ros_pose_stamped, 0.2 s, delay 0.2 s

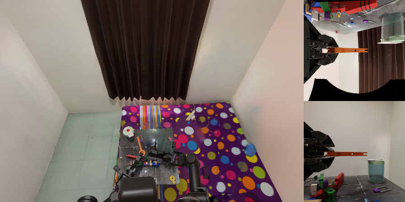R 432 -54 155, 21 98 1, 1 0 -100, 29. L 417 8 153, 89 -46 0, 0 1 100, 16. Camera -40 -46 1335, 65 -2 -76, 0 -100 2
right_pose: {position: {x: 0.4321, y: -0.0542, z: 0.1550}, orientation: {x: -0.702, y: 0.073, z: -0.079, w: 0.704}}
right_gripper: {position: 0.0291}
left_pose: {position: {x: 0.4172, y: 0.0084, z: 0.1534}, orientation: {x: 0.603, y: 0.369, z: 0.366, w: 0.606}}
left_gripper: {position: 0.0161}

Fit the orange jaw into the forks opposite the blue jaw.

right_pose: {position: {x: 0.4323, y: -0.0439, z: 0.1523}, orientation: {x: -0.703, y: 0.076, z: -0.076, w: 0.703}}
right_gripper: {position: 0.0303}
left_pose: {position: {x: 0.4172, y: 0.0084, z: 0.1534}, orientation: {x: 0.603, y: 0.369, z: 0.365, w: 0.606}}
left_gripper: {position: 0.0000}
